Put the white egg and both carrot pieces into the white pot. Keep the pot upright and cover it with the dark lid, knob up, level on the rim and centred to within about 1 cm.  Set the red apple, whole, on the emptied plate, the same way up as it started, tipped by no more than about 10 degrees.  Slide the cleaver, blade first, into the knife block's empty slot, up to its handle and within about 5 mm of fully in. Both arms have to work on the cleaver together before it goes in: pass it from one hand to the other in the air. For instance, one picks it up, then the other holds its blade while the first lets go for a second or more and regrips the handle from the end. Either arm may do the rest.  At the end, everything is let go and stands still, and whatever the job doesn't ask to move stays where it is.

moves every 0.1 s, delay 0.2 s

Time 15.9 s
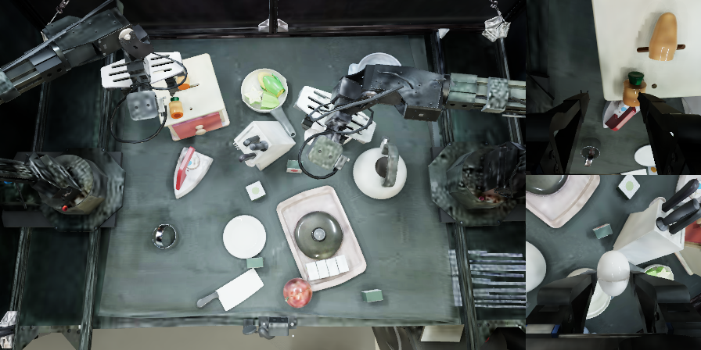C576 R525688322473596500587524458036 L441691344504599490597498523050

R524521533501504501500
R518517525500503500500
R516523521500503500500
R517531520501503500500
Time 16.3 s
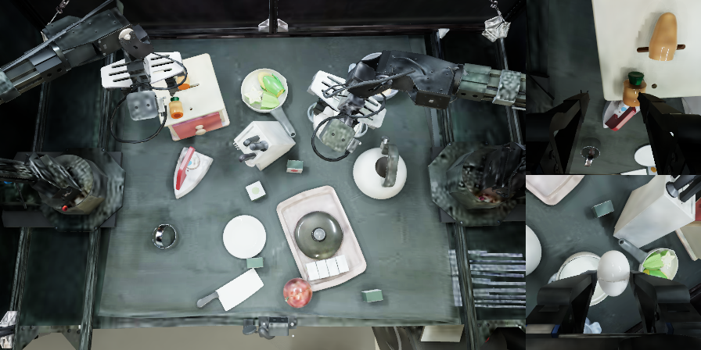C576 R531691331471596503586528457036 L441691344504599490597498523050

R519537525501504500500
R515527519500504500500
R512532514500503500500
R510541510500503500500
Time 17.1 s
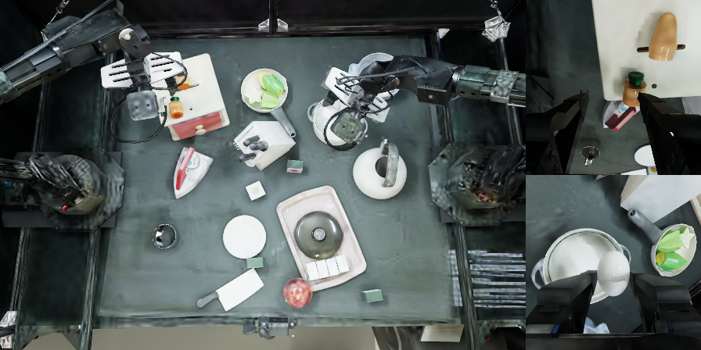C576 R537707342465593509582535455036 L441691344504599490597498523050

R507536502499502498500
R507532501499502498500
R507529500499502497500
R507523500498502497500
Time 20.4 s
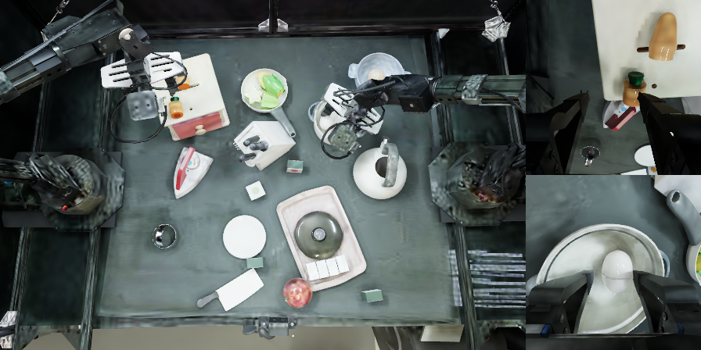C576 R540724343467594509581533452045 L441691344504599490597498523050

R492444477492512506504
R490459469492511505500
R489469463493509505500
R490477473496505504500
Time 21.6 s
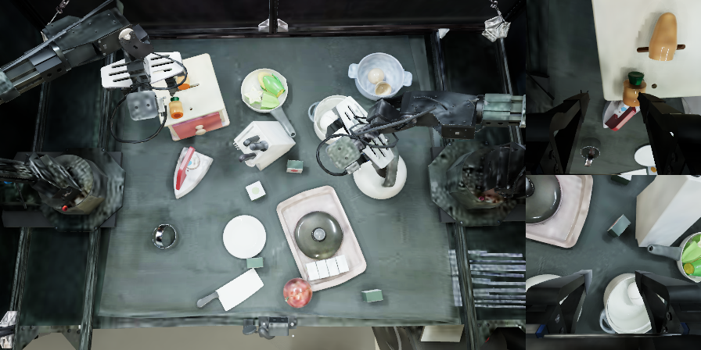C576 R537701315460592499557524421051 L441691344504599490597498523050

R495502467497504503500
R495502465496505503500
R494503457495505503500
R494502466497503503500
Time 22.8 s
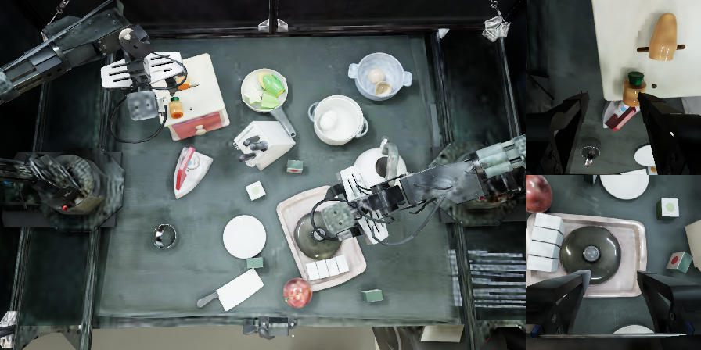C576 R534707280455589494536512408056 L441691344504599490597498523050

R490498464496502505505
R489498461495504505505
R489499453495504505500
R492498461496502504500
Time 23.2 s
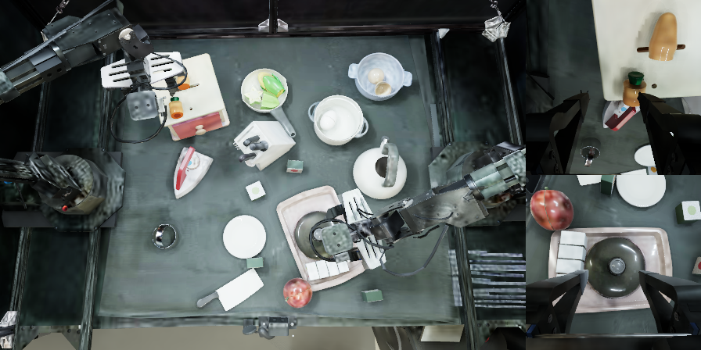C576 R533709268452588492529507404060 L441691344504599490597498523050

R492497466497501504500
R491497469497502504500
R492497469496502504500
R493496471497501504500
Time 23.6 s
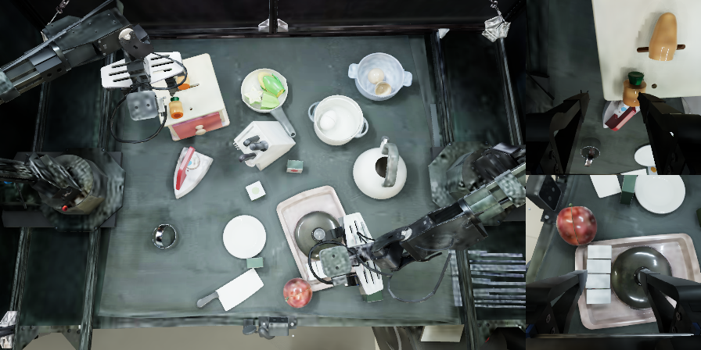C576 R532711257450586491522503403061 L441691344504599490597498523050

R494495475497501504500
R495495479498500503500
R495494484498499503500
R495494486498499503500
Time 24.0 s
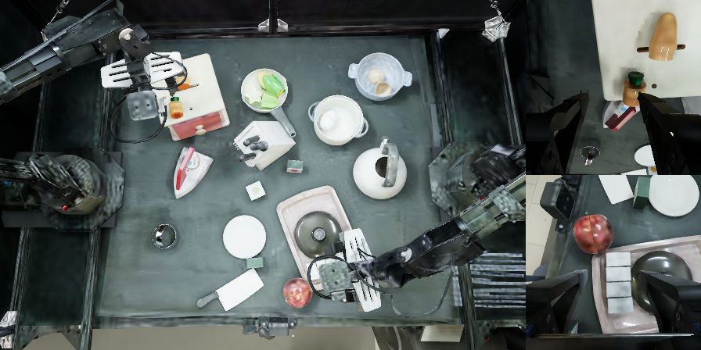C576 R531712250448585491519501402061 L441691344504599490597498523050

R495494485498500503500
R496494483498500502500
R496494482498500502500
R496494484498500503500
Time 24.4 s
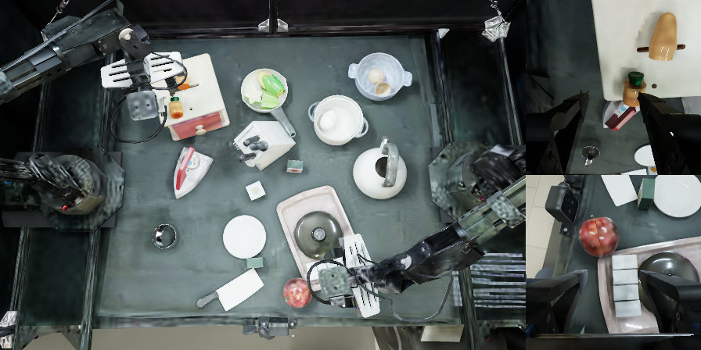C576 R530713247448585491517500401061 L441691344504599490597498523050

R496494487498499503500
R497493490498498502500
R497492491498498502500
R496492491499498503500
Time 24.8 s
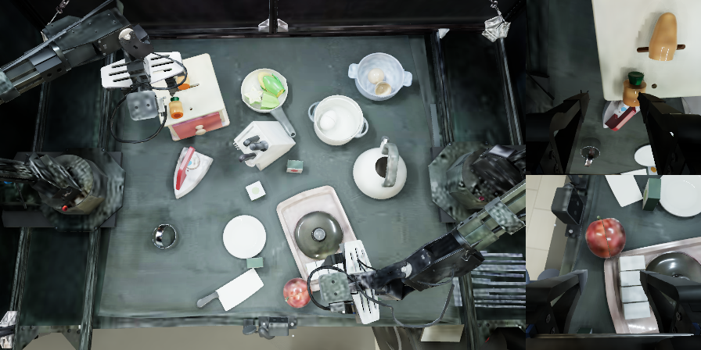C576 R530713245447585491516499401061 L441691344504599490597498523050

R496492492499498503500
R496493492499498502500
R498494493
R499496496
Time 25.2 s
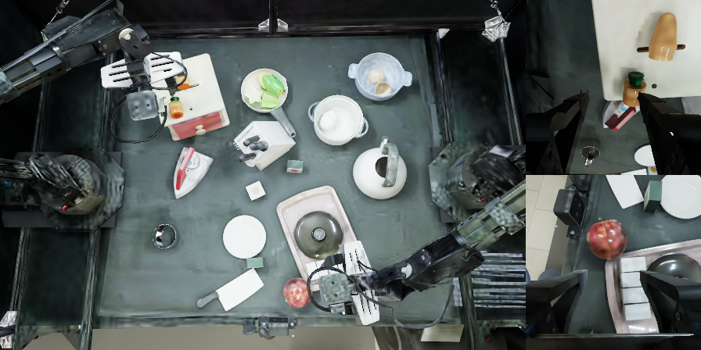C576 R530712244447584490516499401061 L441691344504599490597498523050

R500498498
R500498499
hold
hold
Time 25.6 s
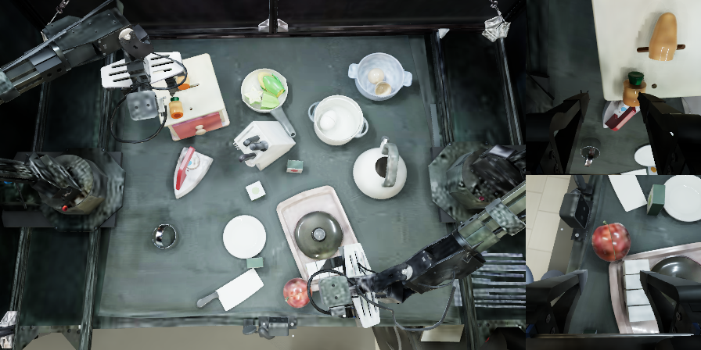C576 R529712243446584489517498401061 L441691344504599490597498523050

hold
hold
hold
hold
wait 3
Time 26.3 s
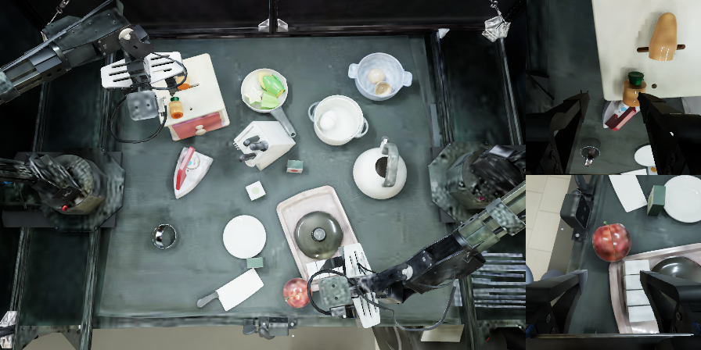C576 R529711243446584489517498402061 L441691344504599490597498523050

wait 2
R485500497
R472500495
R474503497
R476510502
R478515502
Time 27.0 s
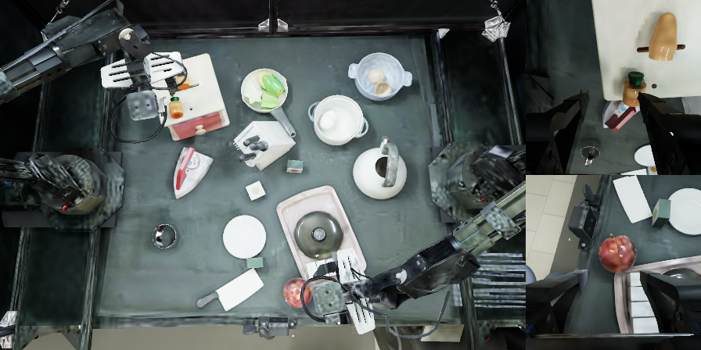C576 R525709240445583487519498402061 L441691344504599490597498523050

R479516501
R484513502
R491514503
R495515503
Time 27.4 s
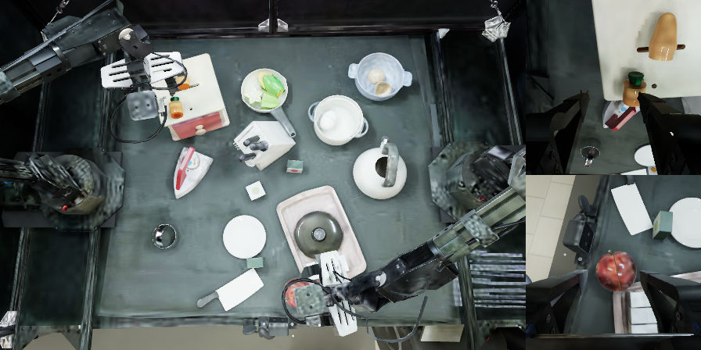C576 R518712239445583488519498402061 L441691344504599490597498523050

R497512503
R498512504
R499513505
R499514505
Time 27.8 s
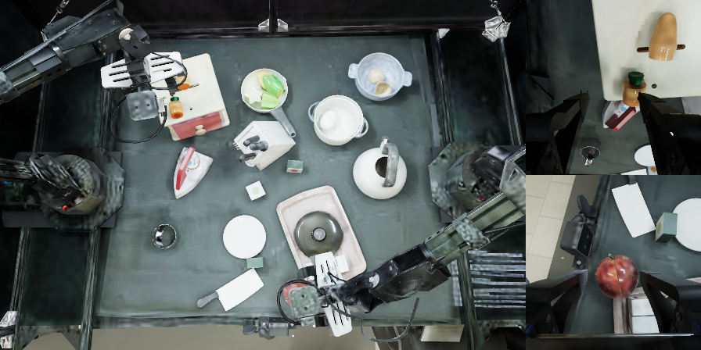C576 R516715238445583488519498402061 L441691344504599490597498523050

R500516506
R501517506
R502517507
R503515508
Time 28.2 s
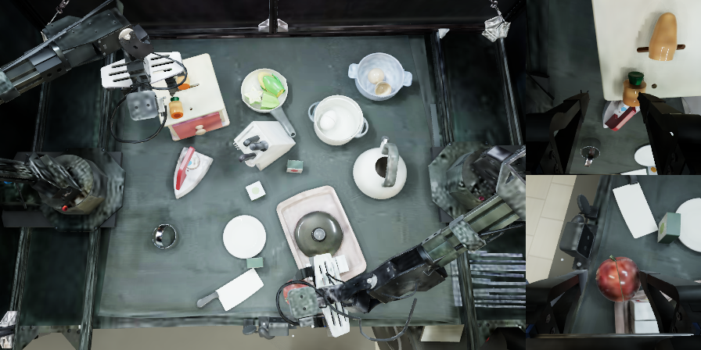C576 R515716238445582487519498402061 L441691344504599490597498523050

R503513508
R503513508501502498500
R504512508501502498500
R504512507501502498500
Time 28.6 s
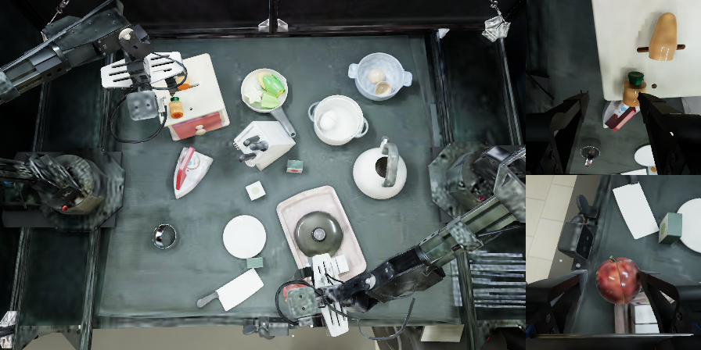C576 R515717238444582487519497402061 L441691344504599490597498523050

R505512507501502497500
R505511505501501497500
R503506502
R500501501500500500495
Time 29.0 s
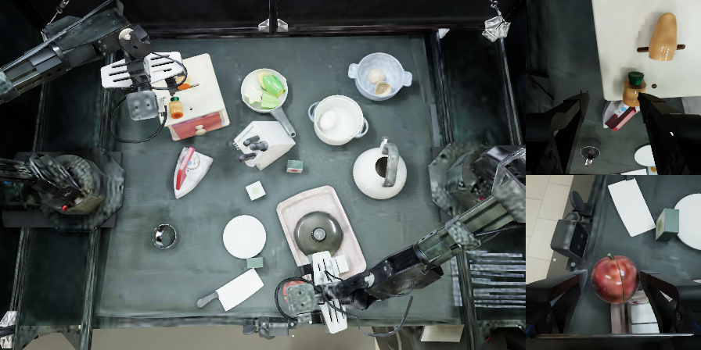C576 R515719239445583488517498402062 L441691344504599490597498523050

R500500501500500500495
R500499500500500500490
R500499500500500500490
R499499500500500500495
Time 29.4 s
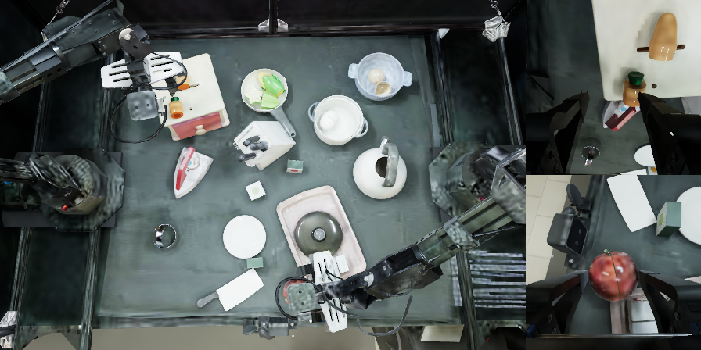C576 R516720239446583489517498402059 L441691344504599490597498523050

R499499500500500500495
R499499500500500501495
R500499500500500500505
hold
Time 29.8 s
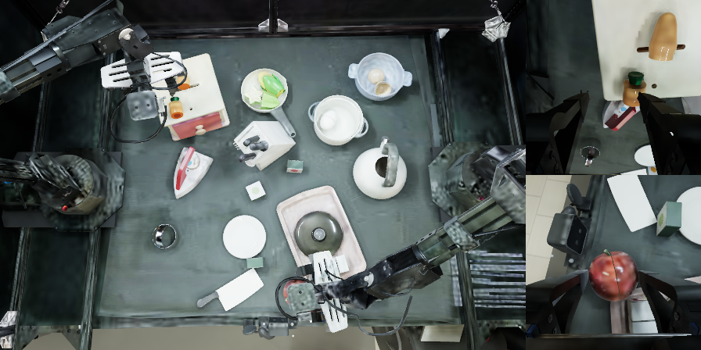C576 R516720239446583489517498402059 L441691344504599490597498523050

hold
hold
hold
hold
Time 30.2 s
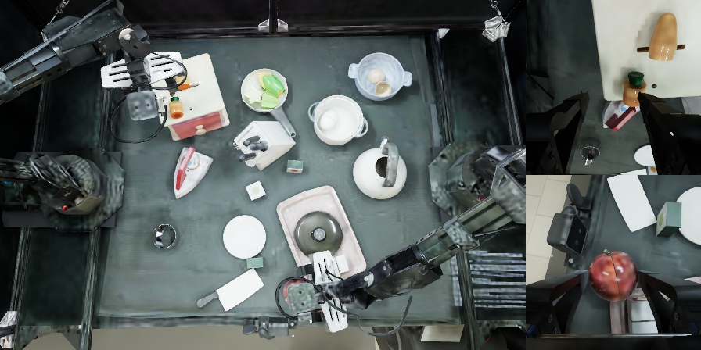C576 R516720239446583489518498402059 L441691344504599490597498523050

R499485500500501500500
R499471501500502500500
R487459512499507502500
R474454522498512503500
R466463530499514503500
R465473533499514503500
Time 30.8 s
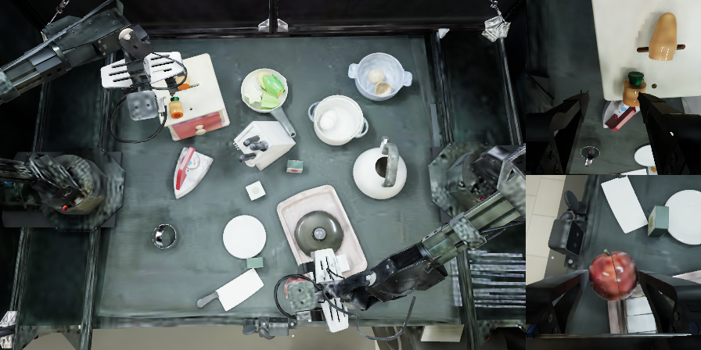C576 R515714242447585492512499401059 L441691344504599490597498523050

R467481531499512502500
R467487530499511502500
R467493531500511501500
R468494531500511501500
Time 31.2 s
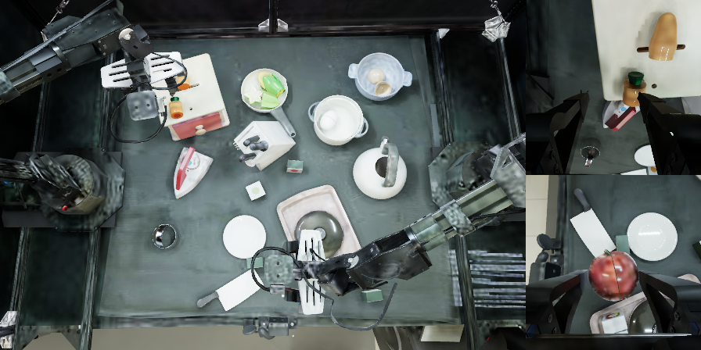C576 R504706253446584500496498400059 L441691344504599490597498523050

R468499532500512502500
R468504531500512502500
R470506528500512502500
R477510521501511502500
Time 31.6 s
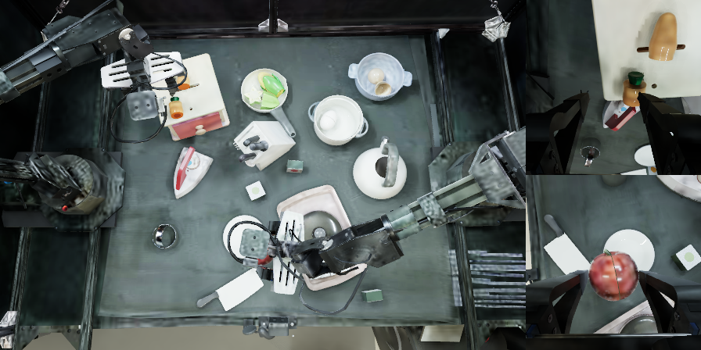C576 R494707263447584508482498402059 L441691344504599490597498523050

R483512514501508502500
R488513508500506502500
R490510506500504502500
R490506505500503503500
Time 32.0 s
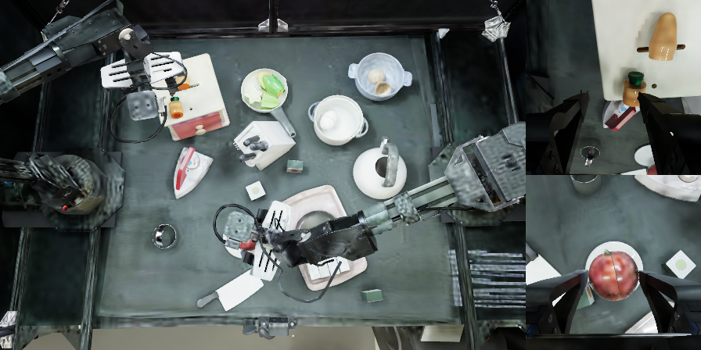C576 R488713270448584515470499405059 L441691344504599490597498523050

R491501504500502503500
R493500503
R493500501
R493501501
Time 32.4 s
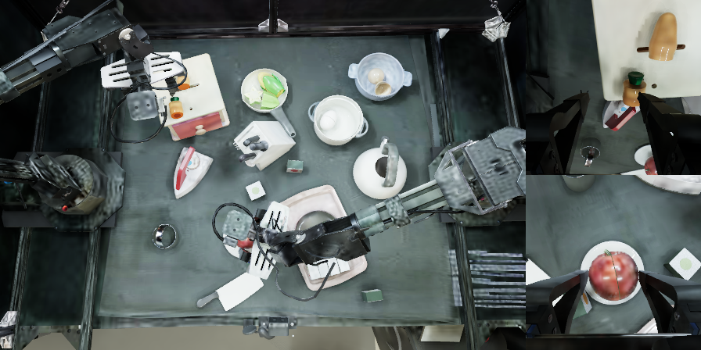C576 R487717271449584517467499406059 L441691344504599490597498523050

R494503501
R495504502
R496501502
R497500502
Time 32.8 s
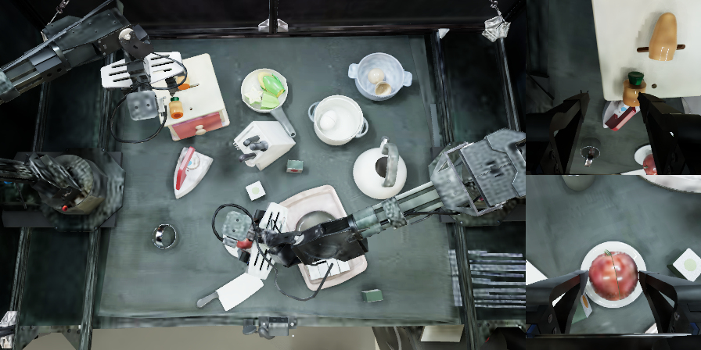C576 R486719271448584517466498406059 L441691344504599490597498523050

R498499503
R498499502
R498499502
R498499502
R499499502
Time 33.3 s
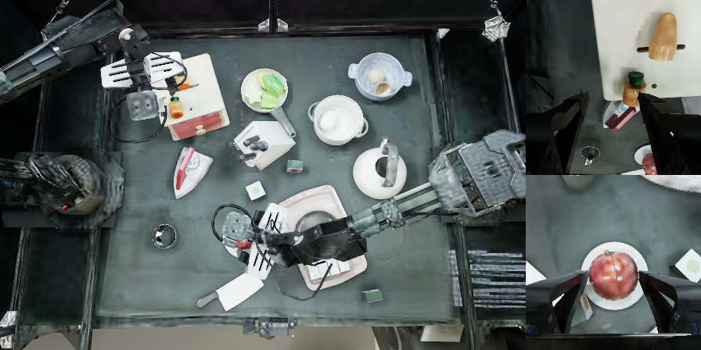C576 R486719271448584517466498406059 L441691344504599490597498523050

hold
hold
hold
hold
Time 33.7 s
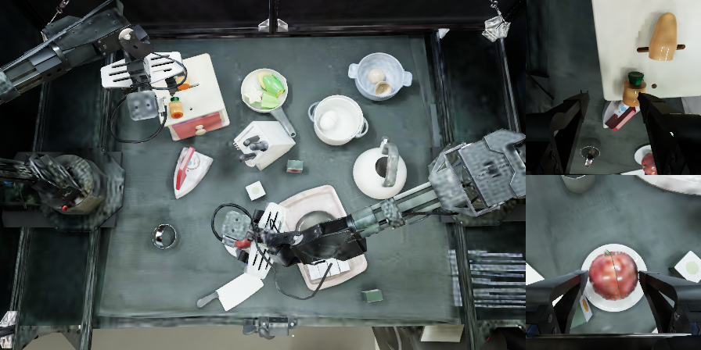C576 R485719271447583517466498406059 L441691344504599490597498523050

hold
R500500500500500500514 L501485499498500500500
L503470498496501499500
L503470499496500499500
L512492495496500499500
L523512491495501499500
L521515492496501499500
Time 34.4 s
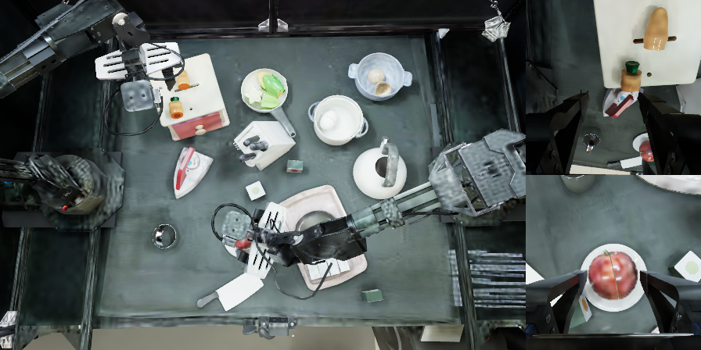C576 R485719271447583517466498406061 L442684344505599486597498523050

L514523494496501499500
L507533497496501499500
L505540497495501499500
R500498500 L501536497496501500500
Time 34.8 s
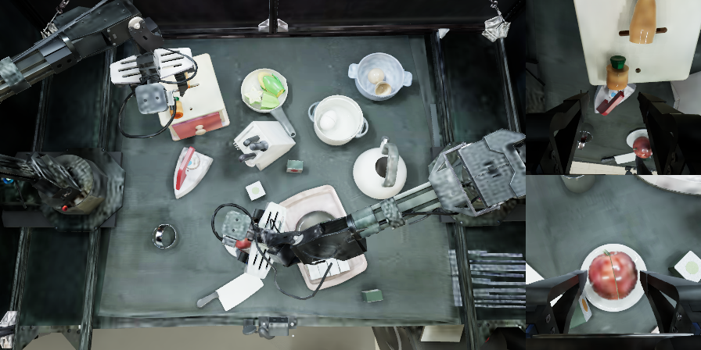C576 R485719271447583517466498406061 L447689342507598482597497523050

R500496500 L499532499
R500494500 L499521498
R500491500 L499511499
R503478501500499499500 L498505498499500500494
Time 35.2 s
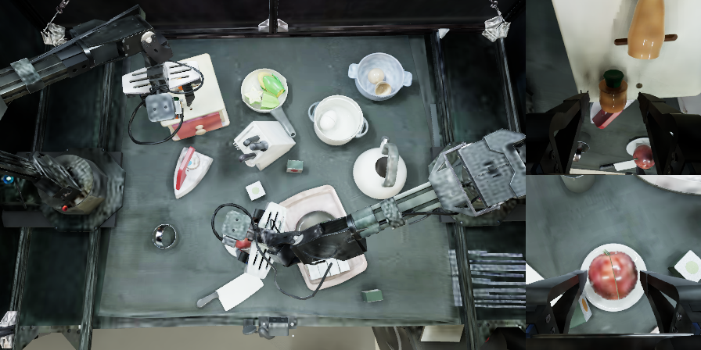C576 R485719271447583517466498406061 L449700342508597479597497523050

R507466501500498499500 L498504498499500500494
R518466502499496499500 L498503498499500501488
R529474503498493497500 L498502498499501501488
R534487505498493496500 L499502498499501501488
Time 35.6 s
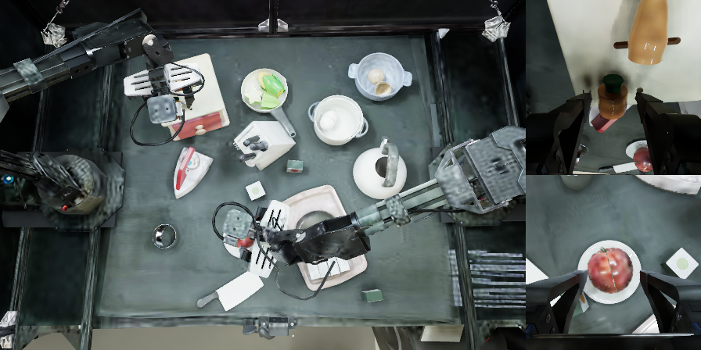C576 R488715272450585517468500405061 L449702342508597479597497523043

R537492505498492495494 L499502499499500500488
R539496505498491494494 L499502499499500500488
R541498505498491494494 L499501499500500500488
R541499506498492494494 L499501500500500500488
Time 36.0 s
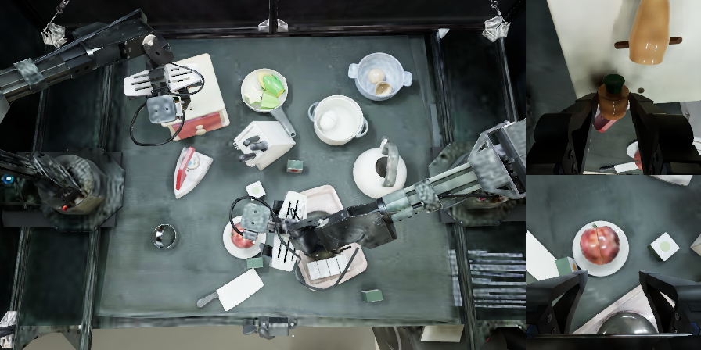C576 R500711274453588511477500403058 L448702341508597478597497523029

R542500505498492494495 L499501500500500501488
R542502505498492494500 L499501500500500501494
R539502505498493495500 L499501500500500501494
R534503504498494496500 L499501499500500500494
